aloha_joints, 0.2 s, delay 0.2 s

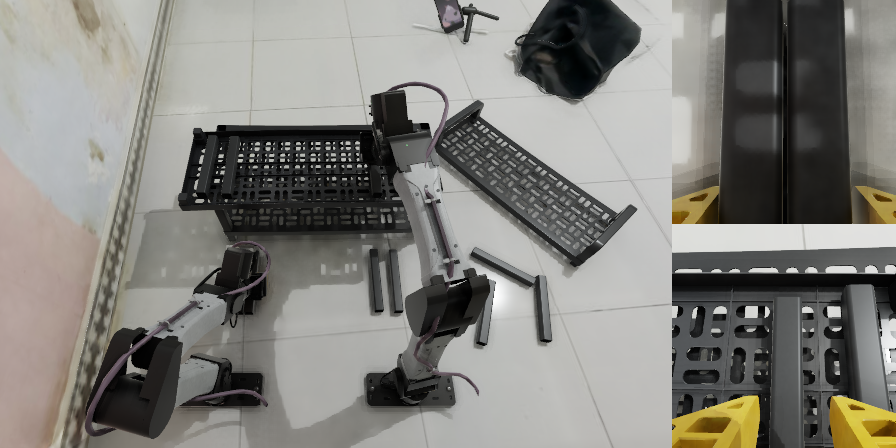R joints 12 100 113 -58 8 7, 456 -142 314, 71 2 -71, 3 -100 0, 30. L joints -13 71 21 -9 -7 -12, 261 181 13, 54 1 -84, 1 -100 0, 52. Camera -117 -35 940, 51 -1 -86, 0 -100 2
[-0.229, 1.233, 0.372, -0.160, -0.125, -0.211, 0.55, 0.216, 1.750, 1.972, -1.016, 0.141, 0.129, 0.32]

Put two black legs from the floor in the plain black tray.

[-0.231, 1.231, 0.377, -0.168, -0.126, -0.212, 0.49, 0.219, 1.744, 1.946, -1.002, 0.144, 0.133, 0.31]
